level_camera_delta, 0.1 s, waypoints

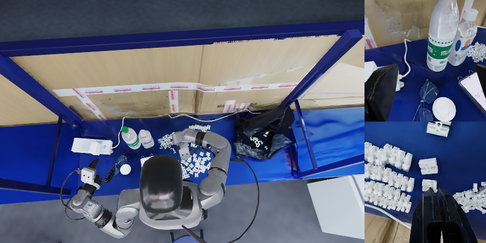R 5 983 319, 12 96 24, -97 17 -19, 4. L -334 844 174, 30 29 91, 95 -4 -30, 80. Camera 1026, 0 91 40, 100 0 0

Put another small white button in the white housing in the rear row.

R504503512524488491496 L500500500
